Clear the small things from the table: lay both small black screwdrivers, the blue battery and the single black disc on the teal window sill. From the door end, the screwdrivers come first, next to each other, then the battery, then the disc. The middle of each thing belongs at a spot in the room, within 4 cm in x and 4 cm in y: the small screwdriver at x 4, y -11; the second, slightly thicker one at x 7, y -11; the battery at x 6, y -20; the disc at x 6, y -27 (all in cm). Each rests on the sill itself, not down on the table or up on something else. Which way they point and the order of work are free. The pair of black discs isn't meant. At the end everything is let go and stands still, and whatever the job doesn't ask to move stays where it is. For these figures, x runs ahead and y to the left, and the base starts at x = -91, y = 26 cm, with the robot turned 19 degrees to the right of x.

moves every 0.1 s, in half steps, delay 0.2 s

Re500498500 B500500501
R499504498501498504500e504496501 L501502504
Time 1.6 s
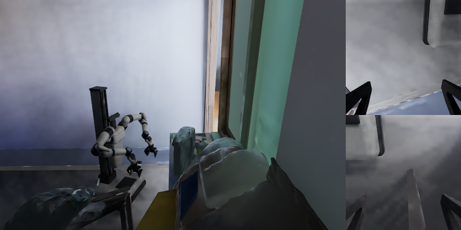C521 R412819692498600500594502465090e346730658 L442817776499600499406500534089e410730847

R499508498505496509500e510490503 L501502504
R503508497508494512500e515484506 L501502504
R506504492510492516500e518478509
R507500491512490517500e523474511
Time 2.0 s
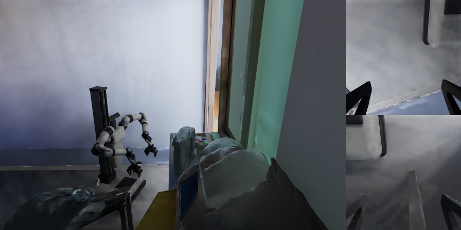C521 R412821692494600503594507468090e347729659 L442817776499600499406500534089e410730847

R510494486512490517500e524468515
R514484480512490517500e527460518
R521472474513490514500e529454522
R531458466513490513500e528450526
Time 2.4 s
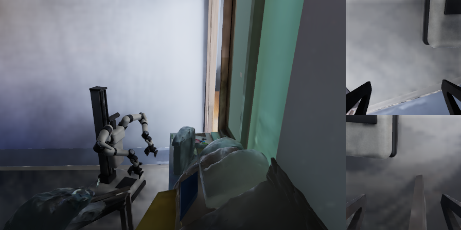C521 R412821690480597512595522476090e351723661 L442817776499600499406500534089e410730847

R536442458510490509500e528446531
R544424451508492506500e523440536
R549406445506492500500e521436542
R555388439504490494500e516434545
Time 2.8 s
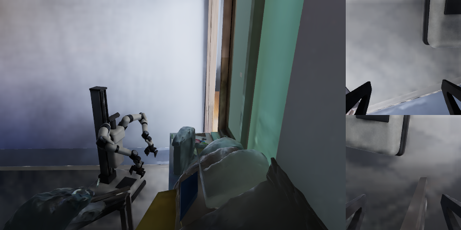C521 R417812683471594520594532485090e356713667 L442817776499600499406500534089e410730847

R557370438501488489500e511434549
R559354439497488484500e506436553
R554342443493488481500e502438556
R548334448490486478500e498444556
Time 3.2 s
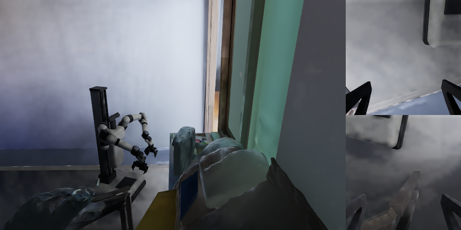C521 R427789671475595521596527493090e358701676 L442817776499600499406500534089e410730847

R540330457486484477500e494448555
R531334466484484478500e491454554
R521344476484484478500e492460549
R513362483483486481500e489468542
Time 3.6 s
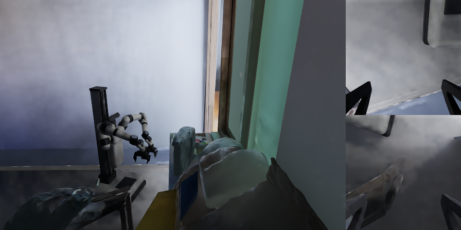C521 R435757661488599512599512502090e358691686 L442817776499600499406500534089e410730847

R507386489484490484500e491476535
R505414496488492489500e495482527
R501448496492494494500e497490516
R499478498e498496507
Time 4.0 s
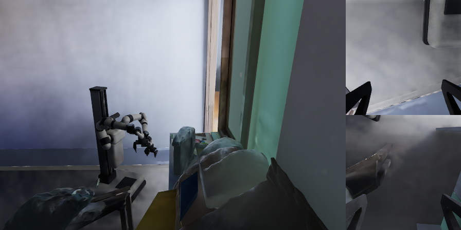C521 R437734659499600501600501509090e356686693 L442817776499600499406500534089e410730847

R497496499
hold
hold
hold
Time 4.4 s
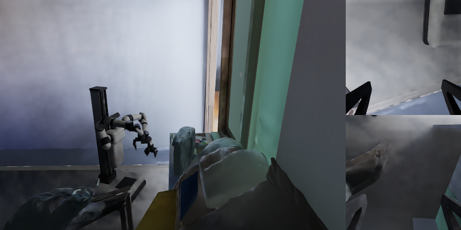C521 R437732659500600500599500511090e356685694 L442817776499600499406500534089e411729847

R498460501500486500487
R496422501500470500487
R501404502497466492479
R500436500500480500486
R501434504499480496493e524442521 L497494497
R501450502502484506500e524444515 L499496496
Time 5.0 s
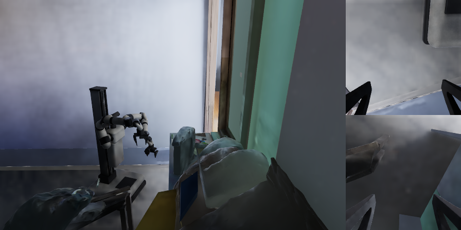C521 R436718659502600499596498529060e358681695 L442817777499600499406499533089e411728846

R507424508494480496487
R508440510497484499486 L497504499
R502460499504492505492 L497506499
R497446499500484500500 L497506499
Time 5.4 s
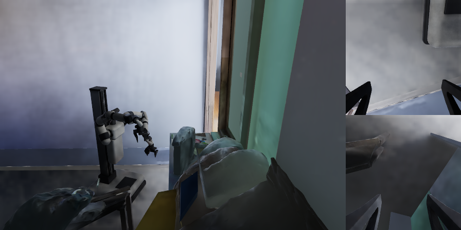C521 R436710660503600498591498541046e361672696 L442816777499600499406499533089e413724845

R499456498502484506500 L498506501
R497432499497482497487 L498506501
R499444498500486500487 L500506500
R501464496504492505493 L497508499
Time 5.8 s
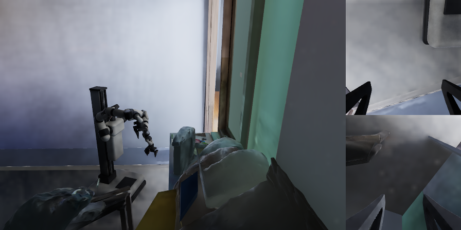C521 R436702660502600498586499550040e363663695 L442815777499600499406499533089e415720843

R497450499500486500500 L499506498
R499454498504484505500 L500506500
R495428504496480495490 L500506500
R494444502500486500490 L502506499
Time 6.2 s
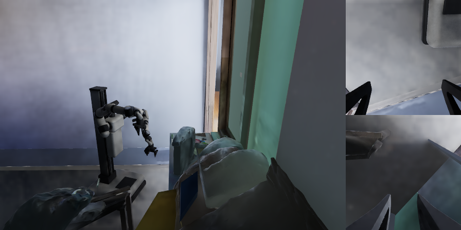C521 R436696661501600499581499558032e364655694 L442816777498600499406499534089e416717842

R497464499504492505494 L499506498
R494446500500486500500 L499506498
R494454500502486506500 L498508501
R487428506499484498500 L498508501
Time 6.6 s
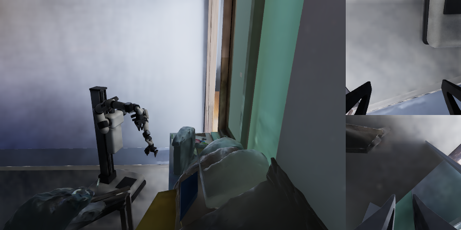C521 R435689662501600499575500566021e364645694 L442816776499600499406499534089e416714839

R491442503501488504500 L498506501
R484428510499486498500 L497506499
R489444504503488503500 L500506500
R480422511504494505500 L496508501
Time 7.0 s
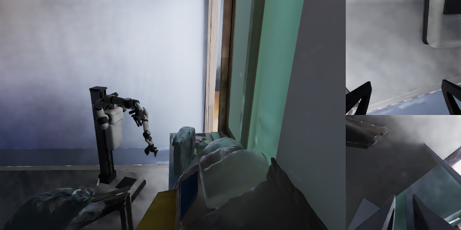C521 R434679663502600499568500573021e363635694 L442815776499600499406499534089e415710837

R470404517499502498500 L496508501
R480418515501500502500 L497506499
R481406517 L497506499
R469410521500502500500 L497508499
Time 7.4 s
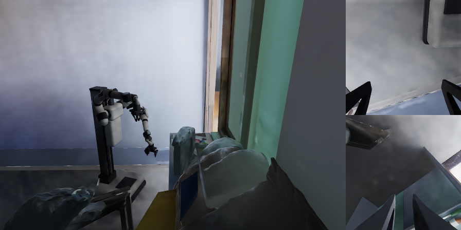C521 R430665667503600499565499576021e360623695 L442816777499600499406499534089e415707834

R478426516503500503500 L496508501
R479410513499500496500 L496508501
R485442505501500504500 L496506501
R477422514 L498506501
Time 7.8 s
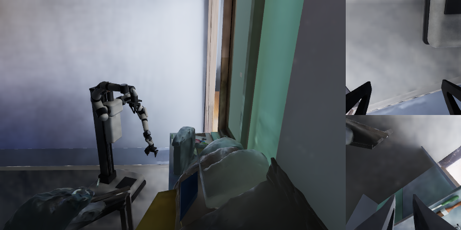C521 R426653670501600500565499576021e355610698 L443816776499600499406499534089e413704830

R483442506 L496506499
R490462501 L496508499
R496484495 L496510501
R496496495 L499514504
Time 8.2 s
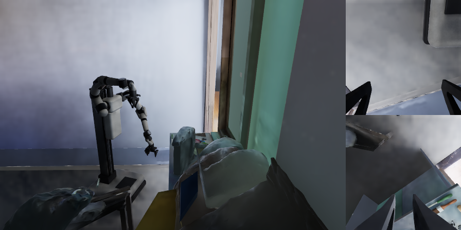C521 R423644673501600500565500576021e352601698 L442815776499600499406499534089e412701826

R496500495 L500514506
R498500494 L498508501
L499504498
hold
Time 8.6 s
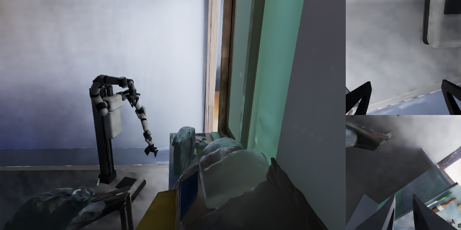C521 R423643672500600500565500576021e352599698 L442816777499600499406499533089e411701825

hold
hold
hold
hold
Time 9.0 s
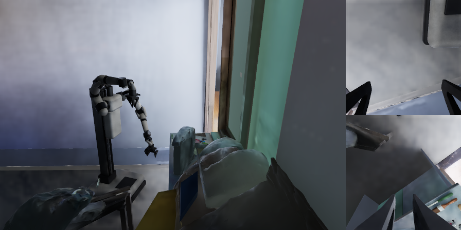C521 R423644672500600500565500576021e353599698 L442817776499600499406499533089e412701825

B505501503
B510501506
B514502508
B518503509
B519503510
B519503510
B519503510
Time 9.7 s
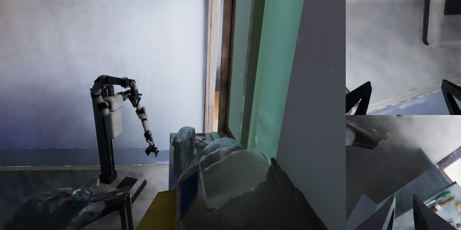C521 R428644672500600500564500577021e357599697 L446817777499600499405499532089e414701825

B519503510
B519503509
B519503509
B519503509
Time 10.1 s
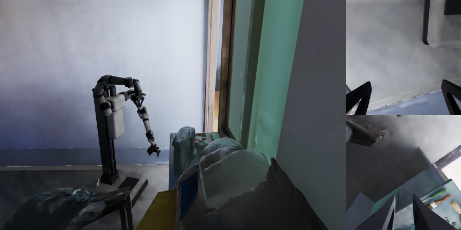C521 R435644673500600500562500578021e363599697 L450817778499600499405499530089e417701826

B518503510
B518504510
B518504510
B519504510
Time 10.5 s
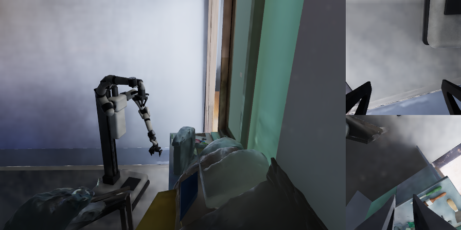C521 R442644674500600500561500579021e369599696 L455817780499600499404499528089e421701826

B519503510
B519503510
B519503509
B519503509
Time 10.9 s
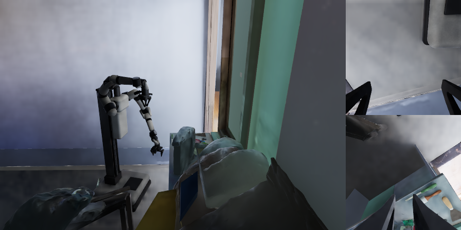C521 R448644675500600500559500581021e376599696 L459817781499600499403499526089e424701827

B519503510
B519503510
B519503510
B519503510
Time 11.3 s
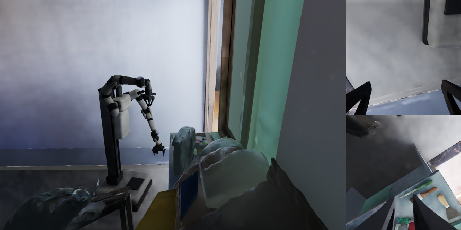C521 R455644677500600500557500582021e382599696 L463817783499600499403499524089e428701828

B519503509
B519503509
B519504510
B519504510
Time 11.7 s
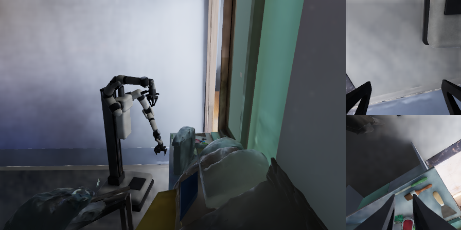C521 R462644678500600500556500583021e388599695 L468817784499600499402499522089e431701828

B519504510
B519503510
B519503509
B519503509
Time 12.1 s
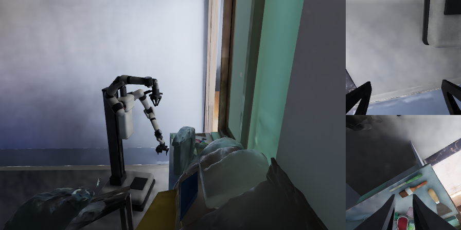C521 R468644680500600500554500584021e394599696 L472817786499600499402499519089e435701829

B519503510
B519503510
B519503510
B519503510
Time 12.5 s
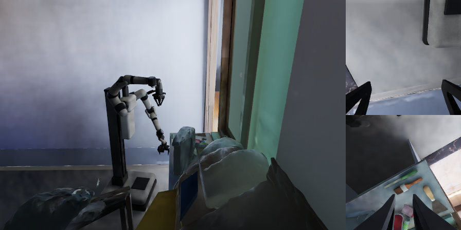C521 R475644681500600500552500585021e401599696 L477817788499600499402499517089e438701830

B519503509
B519503509
B519503509
B519503510
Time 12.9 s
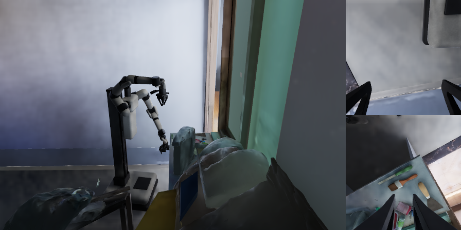C521 R481644683500600500550500586021e407599696 L481817790499600499401499515089e442701831

B519503510
B519503510
B519504510
B518504510
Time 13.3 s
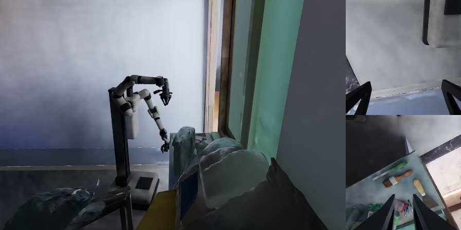C521 R488644685500600500549500587021e413599696 L485817791499600499401499513089e445701832

B518503510
B519503510
B519503509
B519503509
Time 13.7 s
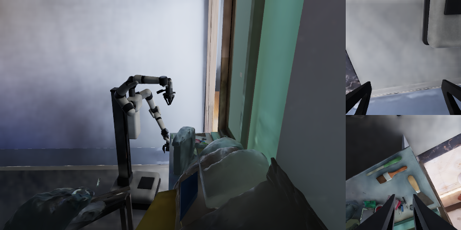C521 R494644687500600500547500588021e419599697 L489817794499600499401499511089e448701834

B519503510
B519503510
B519503510
B519503509
